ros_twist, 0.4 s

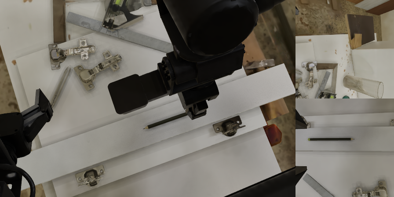R 262 -71 163, 0 -1 -100, 100 0 0, 63. L 353 225 199, 80 -11 -59, -15 -99 -2, 107. Camera 161 39 818, 17 -6 -98, -34 -94 0

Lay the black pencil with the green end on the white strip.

finished: true
